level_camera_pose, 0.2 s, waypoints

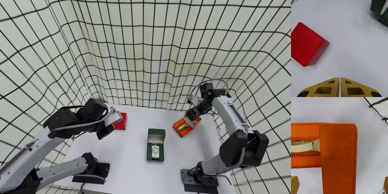R 342 620 413, 0 98 22, 85 -12 51, 87. L -157 536 271, 36 85 37, 55 12 -82, 0. Camera 793, 2 75 66, 100 -2 0
R585655353500598522585488551087 L461634318536585537555512418000

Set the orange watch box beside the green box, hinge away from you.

R585659353500598520584489553088 L461634318536586537555512418000
